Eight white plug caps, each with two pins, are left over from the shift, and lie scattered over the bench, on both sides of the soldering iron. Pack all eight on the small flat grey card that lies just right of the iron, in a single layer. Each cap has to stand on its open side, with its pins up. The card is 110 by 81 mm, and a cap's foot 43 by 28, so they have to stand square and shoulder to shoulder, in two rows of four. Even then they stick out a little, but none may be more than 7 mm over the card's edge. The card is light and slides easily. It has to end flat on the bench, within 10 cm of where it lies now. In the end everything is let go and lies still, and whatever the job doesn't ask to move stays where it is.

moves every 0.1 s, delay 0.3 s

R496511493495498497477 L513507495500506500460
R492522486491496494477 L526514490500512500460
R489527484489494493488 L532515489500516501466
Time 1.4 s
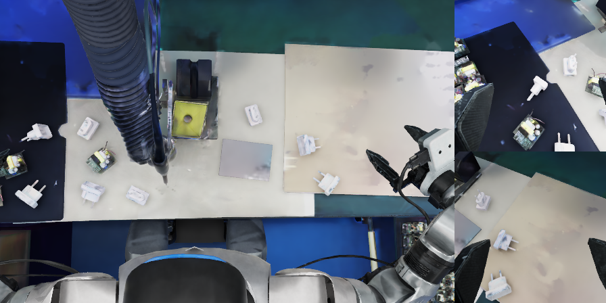C583 R583669273456559567587509549082e579654209 L411673274539563568589494455082e422659208

R489526485489493492500e502491487 L534514489501518502484e504501484
R489526485488493491500e503487488 L536516488501519502494e503498483
R489521487490493493500 L532514490501517501500
R488519489491493493500 L533512492503518501500
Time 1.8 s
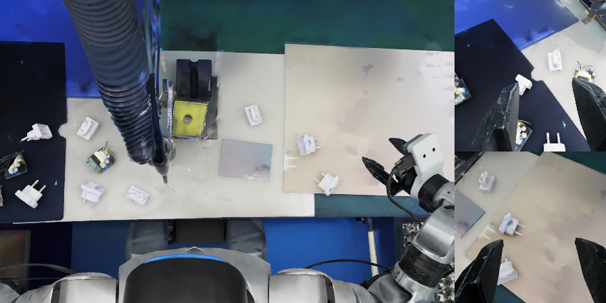C583 R581676268458569559585509551059e578654206 L419678271547563562583493444037e424662205

R490521487490493491500 L533515490501519501500
R493517489491495492500 L527513491501515500500e499493492
R495517489491495491500 L527514489500517501500e497490493
R495518489490494490500e504488502 L532515488501520500500
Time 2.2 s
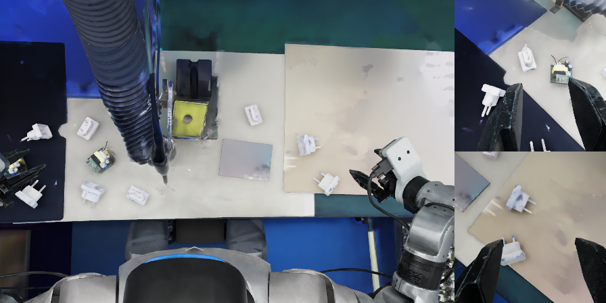C583 R578684263460580545582509557059e579651203 L431683267558563551569495428034e425661201

R496513491492495492500e504489501 L524510493502515499500
R495513491492495493500 L524511492501516500500
R494514491491495492500 L526513490501519501500e495492505
R496515490490494489500 L530516488501523501500e493490508
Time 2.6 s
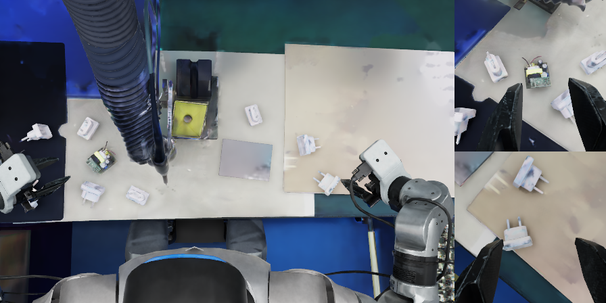C583 R576690260468589533578506562059e580648203 L441688263567564538553495415034e425660199

R497514491490494489500 L530515487501524500500
R497512492491494489500 L528514489500523499500
R498510493492494489500 L525514489500524500500
R499508494493495490500 L521514488500524501500e495497521
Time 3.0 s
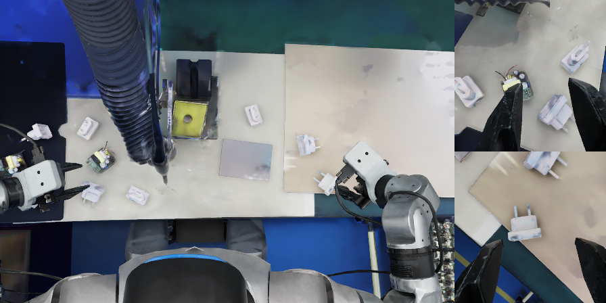C583 R574694256475595520574506567059e581645205 L451693260573565521531496405034e423658201

R500507495493496491500 L518513488500523501500e495495521
R501505497495497493500 L513508491499516500500
R501504497496498494500 L513506494500514498500
R501503497497498494500 L510506494500514499500
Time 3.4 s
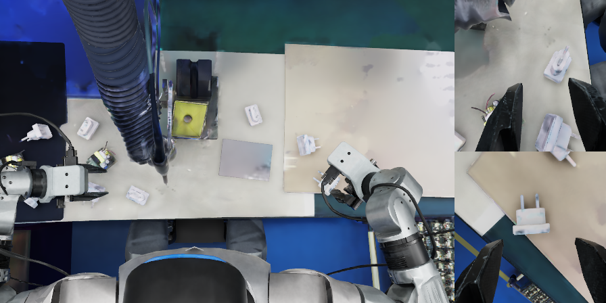C583 R572698254485598509569504572059e582643209 L459697257576566500502498400034e423659208

R501501499497497494500 L509506495500515500500e499497517
R502502499497498495500 L507506494500516500500e498495519
R502502499497498495500 L508505493499516500500
R502502499498498495500 L509504494499515498500
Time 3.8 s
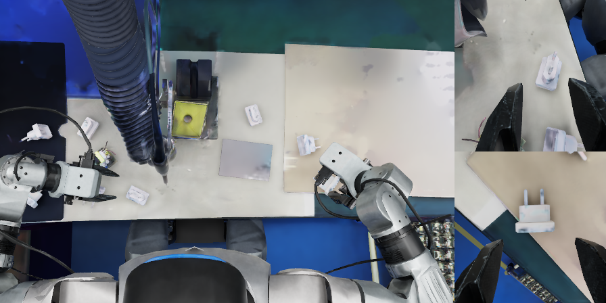C583 R572699253491600504567503574059e582642212 L464699255575565487483499401034e422660213

R502501500499498495500 L507504494500518500500
R502501500499498496500 L504504495501521500500e504500525
R502500501499499497500 L502503497500515500500e502497519
R502499501 L501503495498507500500
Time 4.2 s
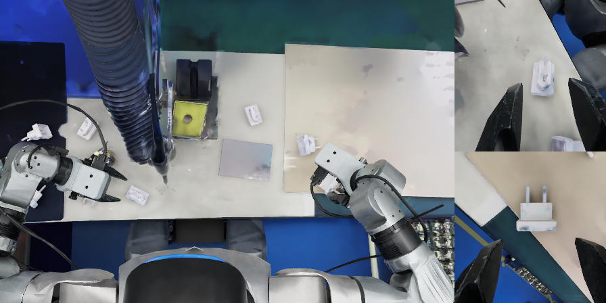C583 R572699253496600500565502576059e582642215 L467700253571565472465499406034e423659220

R502499501 L502501497
R502499502 L502499500
R502499502 L502499501
L502498501
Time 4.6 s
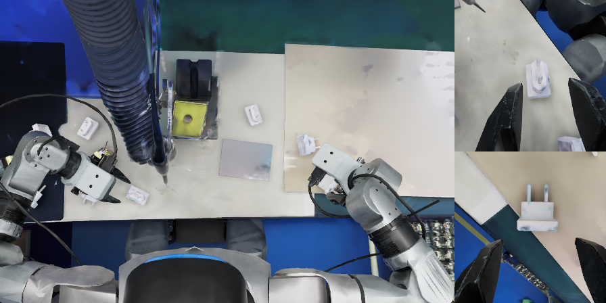C583 R572700253498600499564502577059e582641216 L468701251565566462451498413034e424659225

L501498502
L501498502
L501499501
hold
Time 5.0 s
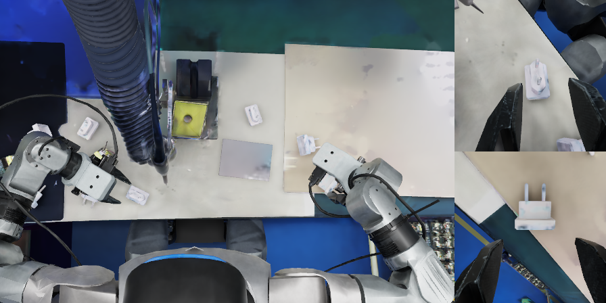C583 R572700253499600499563501577059e582641216 L468701251565566461450498413034e424659225

hold
R499509499 L504509498
R498516499 L508515497
R498520499 L508519496
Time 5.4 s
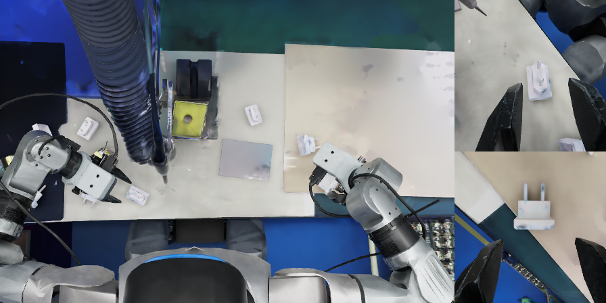C583 R573700253499600499564501577059e582642216 L468701252565566462450499413034e424660225

R498518499 L505517496
R498514499 L504515496e500497505
R498511499 L504512497e498494507
R498510499 L504510495
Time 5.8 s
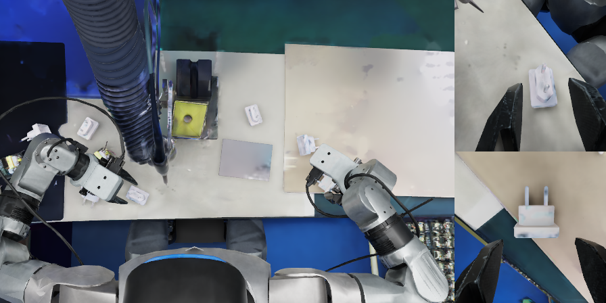C583 R572704253500600499564501577059e582644216 L471705251566565462450499413034e425662225

R498510500 L505509496
R497509500 L504508498
R497509500 L503509498
R497507500 L502507498e499496505
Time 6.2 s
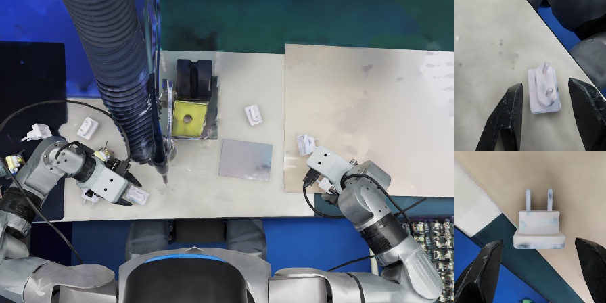C583 R572708252500600498564501577059e581647216 L472709250565566462450498413034e425661227

R498504500 L501504498e498495505
R498502500 L500502497
R498501500 L501501498
R498501500
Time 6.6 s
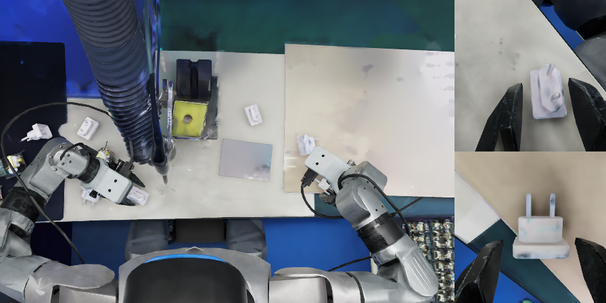C583 R572710252500600498564501577059e581648217 L473711250565566462450499413034e426662228

R497501500
R498501500
hold
hold
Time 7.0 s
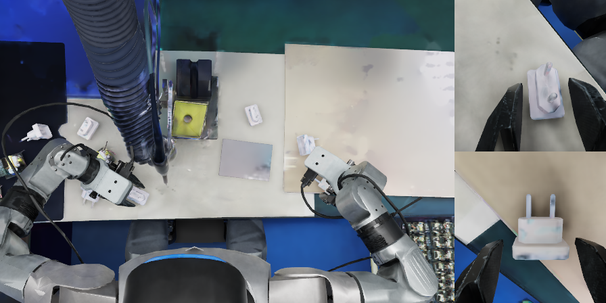C583 R572711252500600499564501577059e581648217 L473711249565566461450498413034e425661228

hold
R499500500500500501460 L500500500500500499467
R499500500500500500460 L500500500500500499467
R499500500500500500460 L501500500500500500481
R500500500500500500460 L501500499500500500489
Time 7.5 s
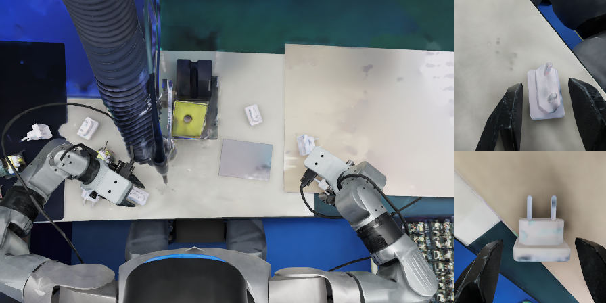C583 R571711252500600499564501577052e581649217 L473712249565566461450498413027e425661228

R500500500500500500460 L500500499500500500489
R500500500500500500460 L499501500500500500489
R499492500502500502490 L498491499500497500490
R499485500503499505490 L498482498500493500490
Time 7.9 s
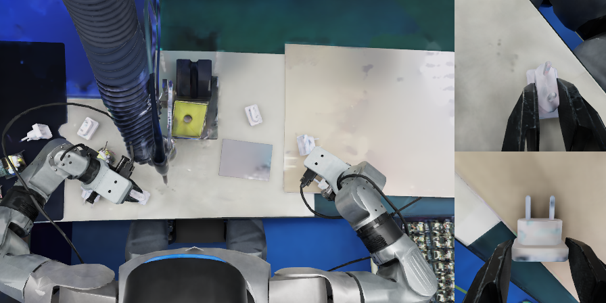C583 R571711252500600499564501577042e581649216 L474711249565565462450499413012e425661228

R497484502505499506490 L503468498500488498490
R494487506506498507490 L508460499500484497490
R494491506505499506490 L509464499500486497490
R489493508508498510490 L517466498500487497490
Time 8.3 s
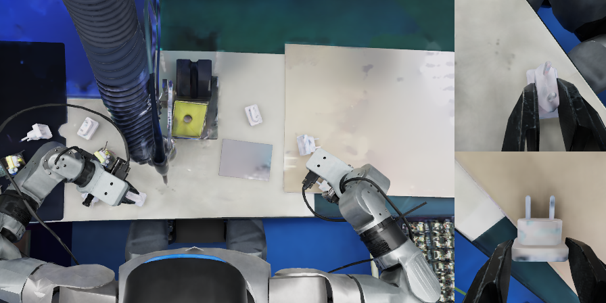C583 R572709252497600501564502577042e581647214 L472708249566566465455498411012e423657226

R483493509511498514490 L524467497501487498490
R479494511514497518490 L530474493500487499490
R480493514515497518490 L535483491500487499490
R482494513515497518490 L534495491500488499490
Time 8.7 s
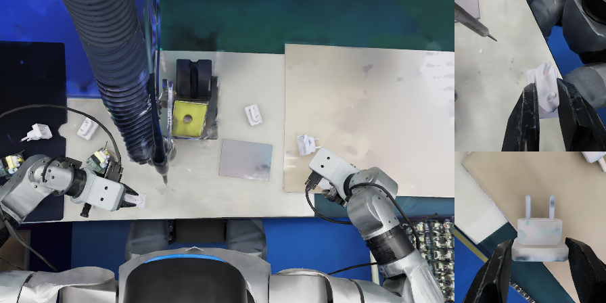C583 R569706253487599508562502578042e581647210 L474696248572565477471499404012e419645221

R483495511514497519490 L530504490499488500490
R485497509513496519490 L525515491499488500490
R486497508513496519490 L521523492499488501490
R489499505511497517490 L513528494500489502490
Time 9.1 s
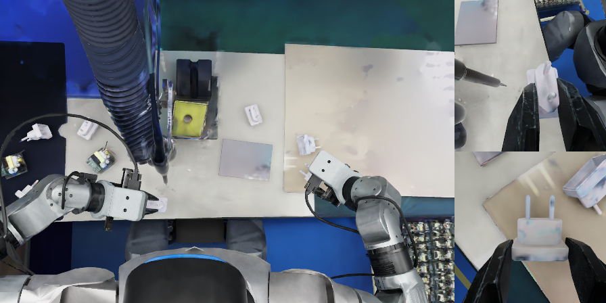C583 R562705257466591523559502580042e579651204 L485690246576565490486500401012e418640220

R491499504509498515490 L508527495500491503490
R494499503507498512490 L505523496500492503490
R495498503506498510490 L503518497500494502490
R495499501506498510490 L502515497499494501490
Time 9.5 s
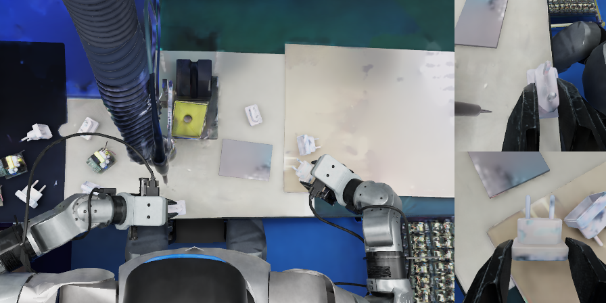C583 R557705259447577534556502583042e576656201 L493697244577564500501498400012e419649219

R495500501506498511490 L501513498500495501490
R495501501506499511490 L501511498500495500490
R496500500505499509490 L501509497500496500490
R497502499505499510490 L502508497500497500490
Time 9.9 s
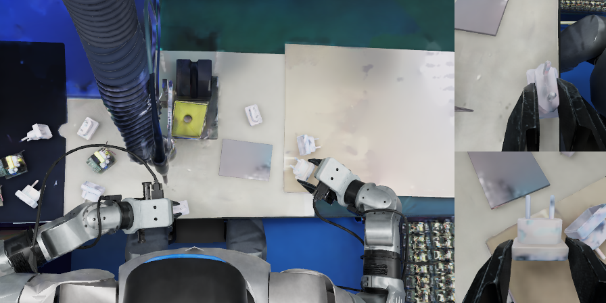C583 R555706260437568538554502584042e574660201 L494703244575565507510498401012e420654218

R498503500506498511490 L503507497500497500490
R498504500506498512490 L503508497500496500490
R499502498503499508490 L502506496
R500500498501500504490 L501503496
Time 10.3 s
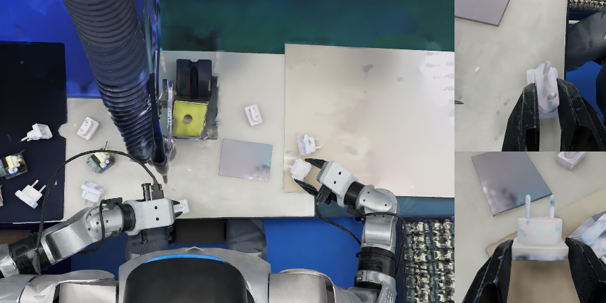C583 R554707260430558541552502585043e571664202 L493706245574566511516499401012e421656216

R500498498 L501501496
R499498499 L501500496
R499498499 L502500496
L502500496
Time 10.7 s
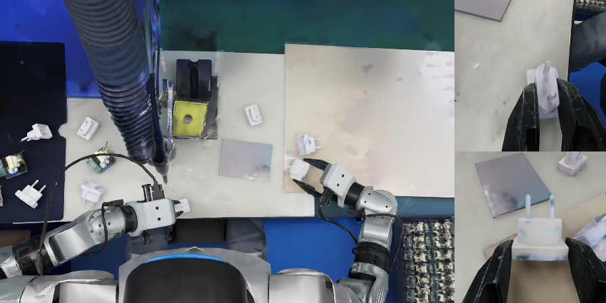C583 R554708260425551543551502586043e570667205 L493708245574566514520499402012e421657216

L502500496
L502499497
L502499498
hold
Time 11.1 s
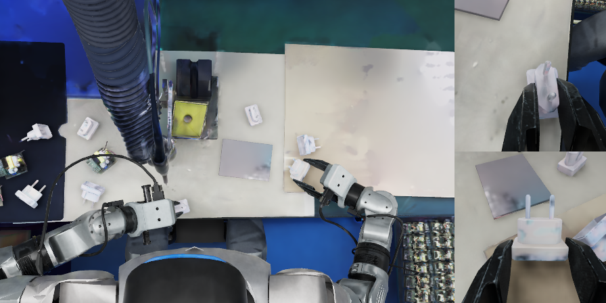C583 R554708260425550543551503586043e570667205 L493708244574566514520499402012e421657216

hold
hold
hold
R502505500500500500509 L499503500499500500509
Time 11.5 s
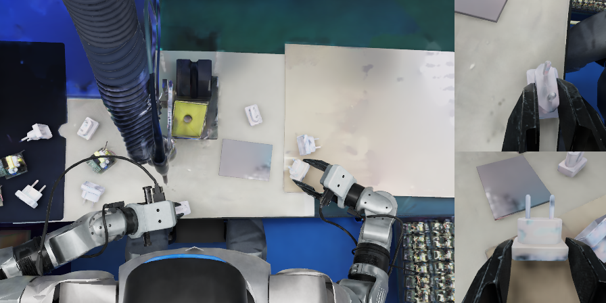C583 R554707260425550543551503586043e570667205 L494708244574566514519499402012e421657215

R504509499 L499506501
R504509500 L499505501
R504508497 L500504500
R505506496 L500503500
R506505496e504497504 L500504501
R506505496e505496503 L500503500
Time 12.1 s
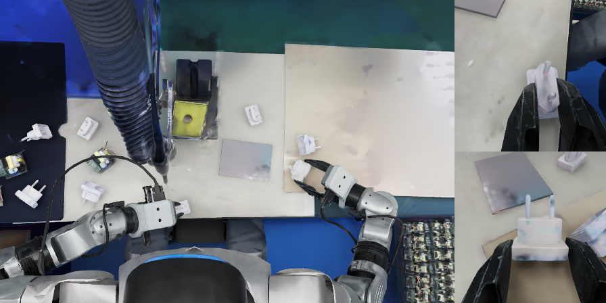C583 R555709260424549543551503586043e570667206 L494710244574566514520498402013e422658215

R506506496 L500503500
R506507496 L500503500
R507508495 L500504500
R505507495 L500503500
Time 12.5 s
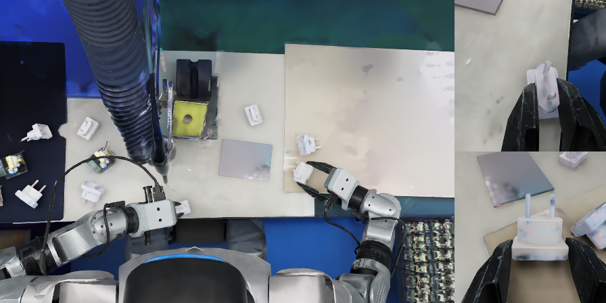C583 R556710259424549543550501587043e570666207 L494711244574566514520498402013e422659215

R503506497
R501505498
R501504498
R500504498
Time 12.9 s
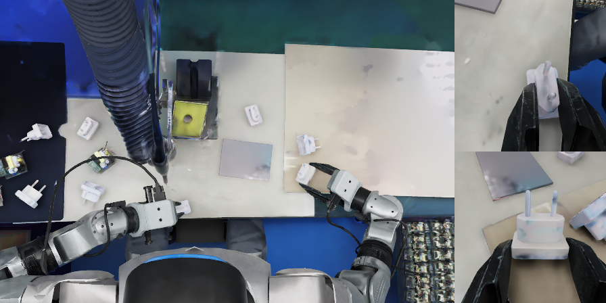C583 R558711258424549543550501587043e570667209 L494712244574566514520498402013e422659215

R500504498
R500504498
R500503498
R500503498
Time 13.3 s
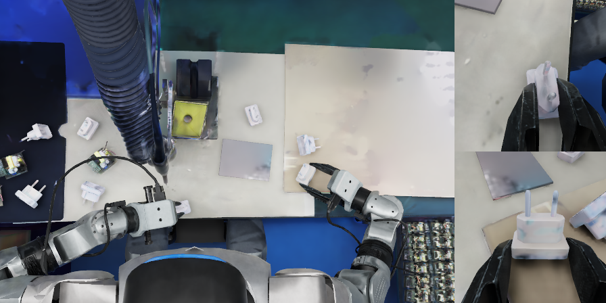C583 R558711258424549543550501587043e570667209 L494712244574566514519498402013e422659215

R500502498
R500502498
hold
hold
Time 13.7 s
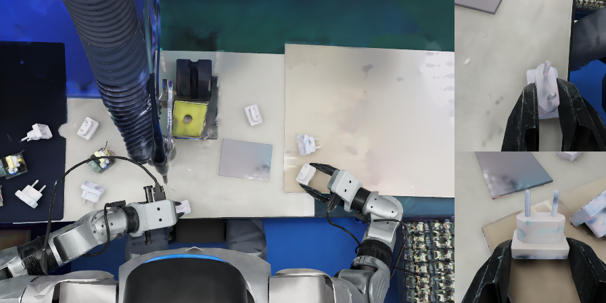C583 R558711258424549543551502586043e570667209 L494712244574566514519498402013e422659215

hold
hold
hold
hold
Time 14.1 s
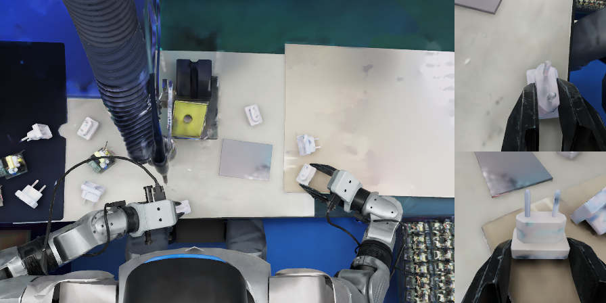C583 R558712258425549543551503586043e570667209 L494712244574566514519498402013e422659215

hold
R500499500500499499516 L499500500500500501521
R500499500500499499516 L499500500500500501521
R500497503502500500509 L500499501500500500512
R501498504
R501498504
R501498503
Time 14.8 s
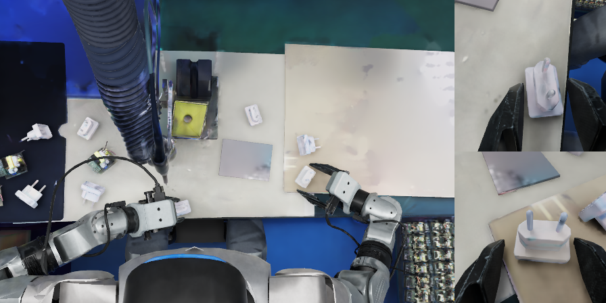C583 R558712257424550541549504587058e570667209 L494712244574566513519498402032e422659215

R500498502
R505492499500497498500 L495492500
R509486496499494497500 L490485499500498499500
R508485496497487495500 L483484499500493498500
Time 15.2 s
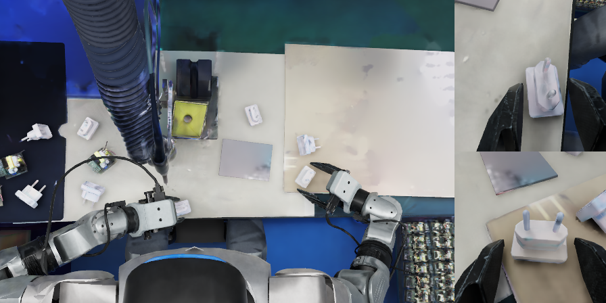C583 R558712257424550542550503587058e570667209 L494712244574566513519498402033e422659215

R504488496496483493500 L480486500500490496500
R502491498497481492500 L472489504501486496500
R500495496496481492500e510484517 L466490507502484496500
R500497498497486494500e509485515 L471493507502487497500
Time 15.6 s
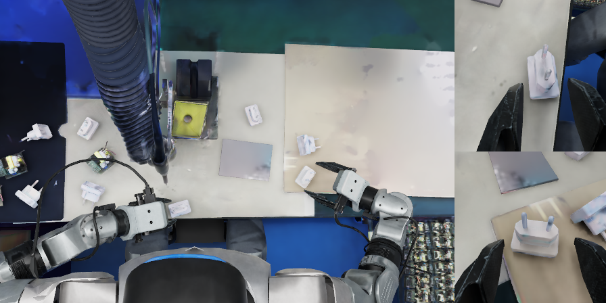C583 R561708257423554534541502591058e573664210 L488709243573567516523498403033e420652214

R500496497497486493500 L470493509503486496500
R498496498498484493500 L465494508503483496500
R499496500499486494500 L472497506502487498500
R500497499499485493500 L473497506503486498500
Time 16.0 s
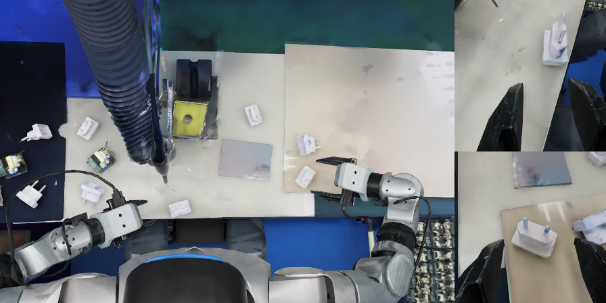C583 R562705256423562515521502598058e576659216 L477706244571565528538498407033e418641212

R501496499499483491500e504487516 L469498505502484498500
R502495499499480489500e504484518 L464499502501481498500
R500496498500479490500 L465499504502481498500
R498497499501479491500 L468499503502482498500
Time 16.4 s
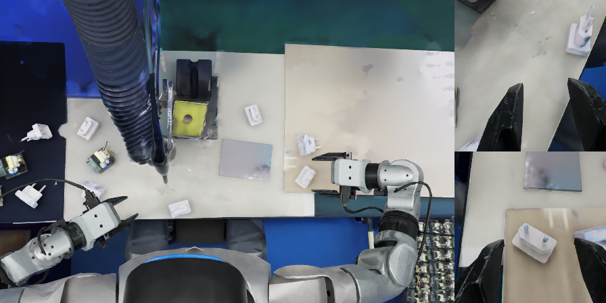C583 R561703257426568502504501600058e577657220 L467704246568561541553499415033e418636212

R501497499501479489500 L470500501501482499500
R502498498500486492500 L479501500500488500500
R502498498501486493500 L482502499500489500500
R502497500502484493500 L482503498500488500500
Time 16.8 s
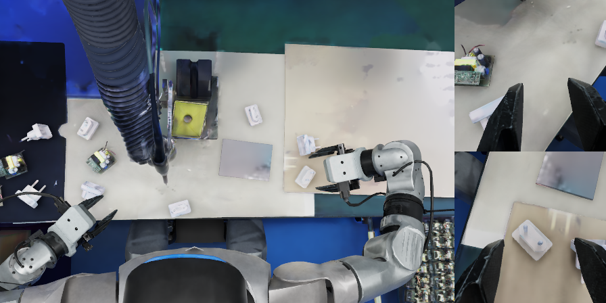C583 R561701258436576486479501598058e578652226 L456703247559557556569499428033e418635210

R502497501502486493500 L484503497499489500500
R502499499502486493500 L485503497500489501500
R502499500503485493500 L486503497500489501500
R502497502504487493500e500488509 L488503496499491501500
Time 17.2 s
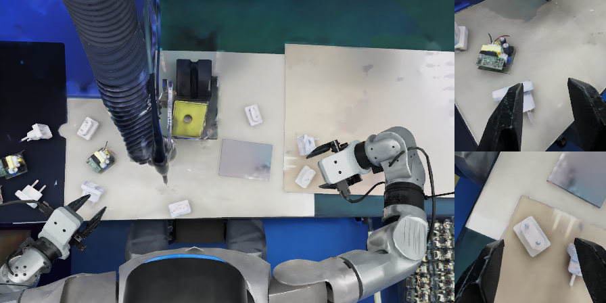C583 R561700258446581477462501592058e578649230 L451702248552555565579499438033e418636209

R503497501504485493500e500486509 L489503496499491500500
R503498500505482492500 L488504496499488500500e501503489
R501499500506479492500 L488504496500487500500
R503498501507479491500 L489503498500488501500
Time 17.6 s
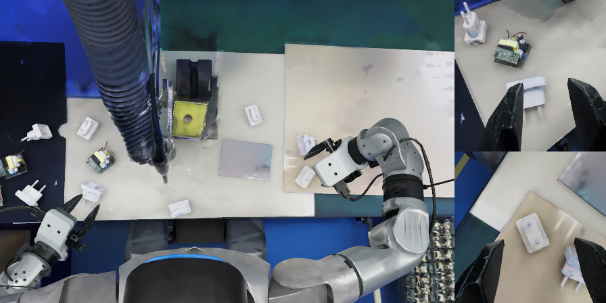C583 R562699258457586472447501585058e578647232 L448702249545554572585499448033e418637207

R503497503508479492500 L492502499501491502500
R503497504508479492500 L493503496499492501500
R503498504506486495500e499489505 L495504495498495501500
R502497505504493497500e500490505 L497504495498498501500
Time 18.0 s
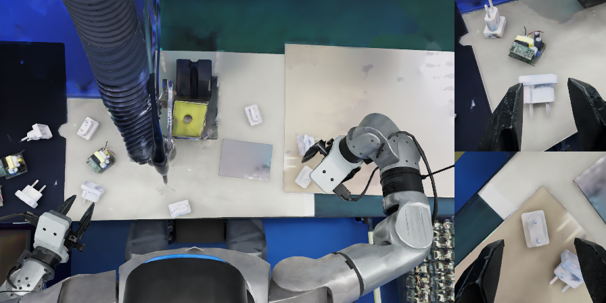C583 R562699258471590469428502570058e578644234 L444702249534551579592499461033e418638204

R503499502 L497505495
R502501500 L497505494
R502499502 L497505494498500502500
R502499503 L497505494498500502500
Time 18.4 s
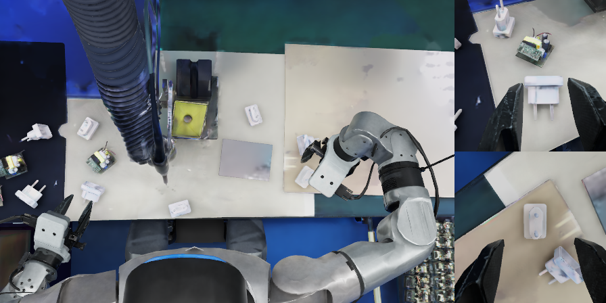C583 R563698259480593470419502558058e578641236 L443702249530551581594499466033e419639203

R502499503 L498504495
R501499503 L499503496
L500502497
hold
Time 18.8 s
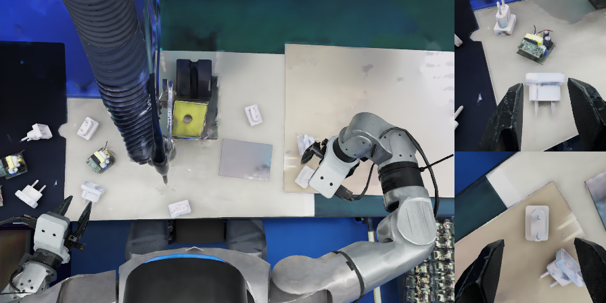C583 R563699259481593470418502558058e578641236 L443702248529551581594499466033e419639203

hold
hold
hold
R498508498500502501474 L502507506499500500527
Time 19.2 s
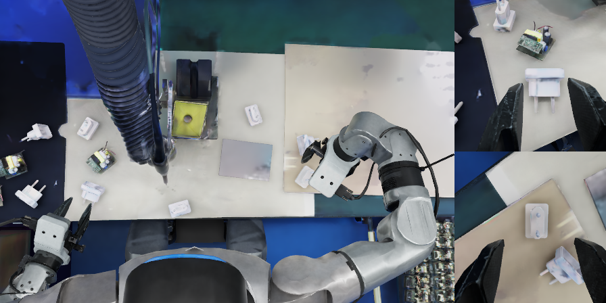C583 R563699259481594470418502558058e578641236 L443703248529552580594500466033e419639202

R497515495501504501474 L504513510499500500527
R497519494500505500486 L505515512499499500515
R497516495500504500500 L503514509
R497513497 L502511508
R497511496500502500500 L502509507
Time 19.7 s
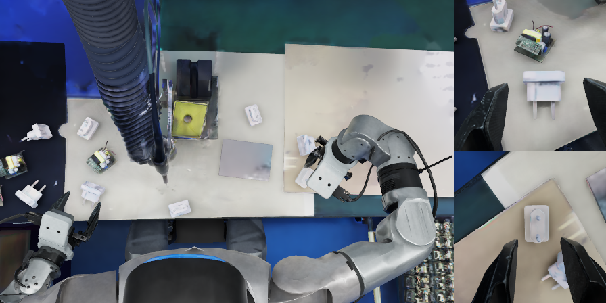C583 R563702259480594471420501560034e578642235 L444705250529552580594500466059e419641202

R497509496 L502507507
R498509496500502500500 L501506506
R497509496 L501506506
R497509495499502501500 L501506507
